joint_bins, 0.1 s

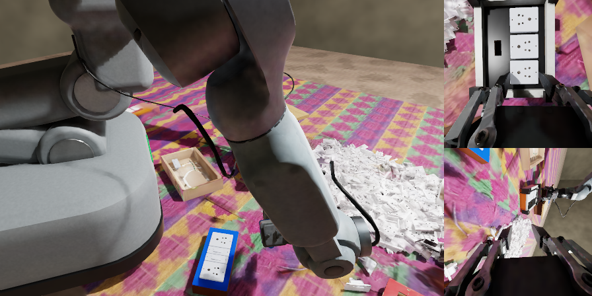R joints -31 19 -60 70 -70 20 50, 344 -326 170, 37 78 -51, 4 54 84, 43. L joints 17 -54 56 -68 -10 13 45, 422 98 53, -3 -40 -92, -100 9 -1, 58. Camera -5 -793 663, 28 81 -51, 95 -32 0

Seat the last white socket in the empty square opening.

128 128 128 128 128 128 128 110 128 128 128 128 128 128 128 184
